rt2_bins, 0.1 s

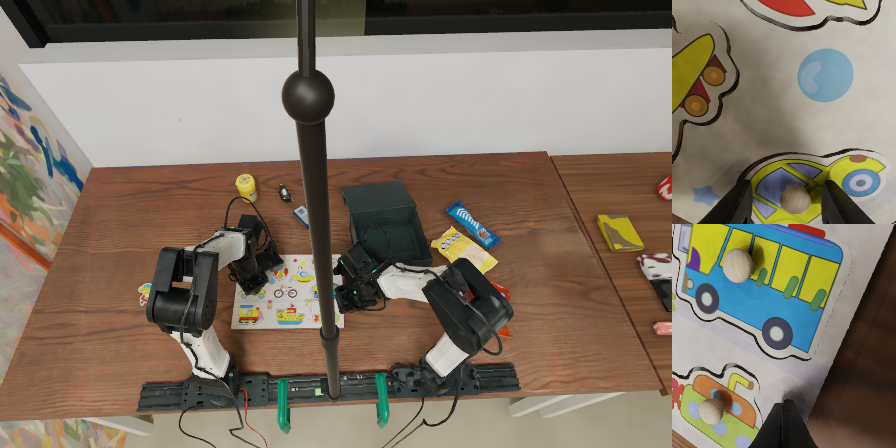R 206 -37 20, 10 42 -90, 29 -88 -38, 0. L 272 205 19, 1 2 -100, -80 -60 -2, 32. Camera -199 1 997, 56 -3 -82, -5 -100 0

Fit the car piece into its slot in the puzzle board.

0 128 128 128 128 128 128 255 126 132 137 128 130 138 164
